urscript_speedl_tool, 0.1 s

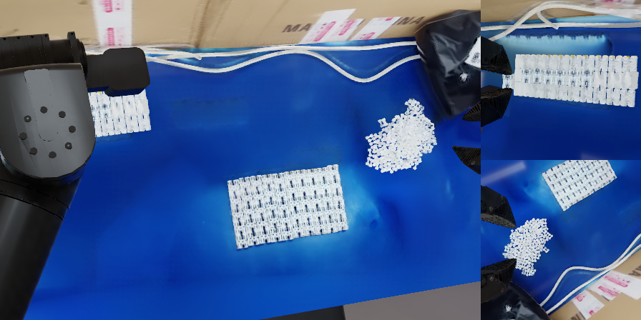R 449 710 145, -32 94 14, 39 0 92, 44. L -142 804 157, -17 99 -3, 22 0 -98, 19. Camera 851, 18 97 14, 98 -19 0

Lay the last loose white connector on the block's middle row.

speedl(in_tool([0.000, 0.000, 0.000, 0.00, 0.00, 0.00]), a=5) # right
rq_move(134) # right
speedl(in_tool([-0.006, -0.026, 0.031, 0.00, 0.06, 0.13]), a=5) # left
rq_move(222) # left
